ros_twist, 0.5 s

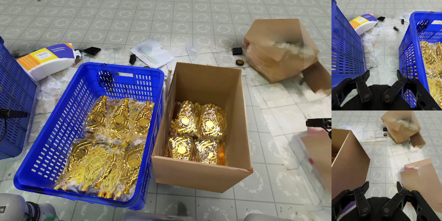R 361 -653 445, 48 -2 -88, 0 -100 2, 89. L 350 526 397, 48 -1 -88, -1 -100 1, 89. Camera -11 -115 1032, 56 4 -83, 7 -100 0

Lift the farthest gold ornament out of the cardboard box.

right_twist: {linear: {x: 0.023, y: 0.138, z: 0.021}, angular: {x: -0.02, y: 0.00, z: 0.00}}
right_gripper: {position: 0.089}
left_twist: {linear: {x: 0.000, y: 0.000, z: 0.000}, angular: {x: 0.00, y: 0.00, z: 0.00}}
left_gripper: {position: 0.089}
